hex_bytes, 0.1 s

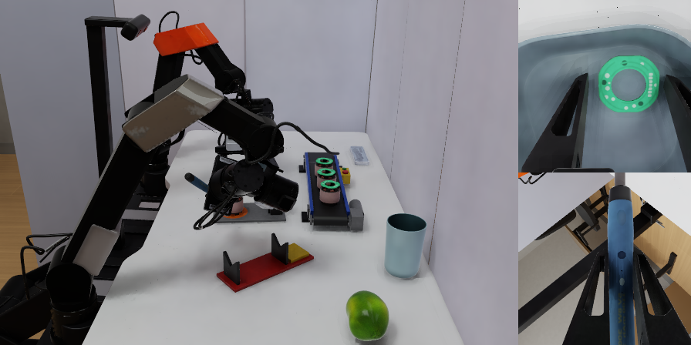R -98 453 958, -40 51 76, -20 76 -61, 15. L -58 557 1262, 1 95 -32, -100 1 0, 50. Camera 573, 0 40 92, 100 0 0

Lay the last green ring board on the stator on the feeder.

800800800800800800FFF800800800800800800896
